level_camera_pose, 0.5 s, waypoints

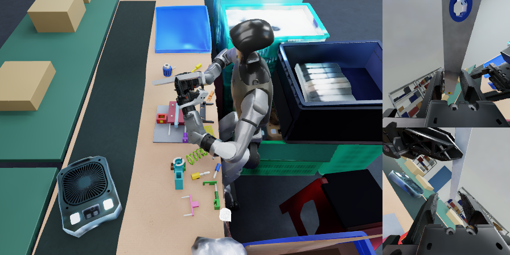R -62 708 776, -76 -33 -56, -18 -72 67, 42. L -39 645 731, -31 -50 81, 54 61 58, 28. Camera 948, 0 79 61, 100 0 0
R484677444424467444482428567042 L490661433469450581554561558028

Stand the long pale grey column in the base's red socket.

R487673443426454451490435576042 L490661433469450581554561558000
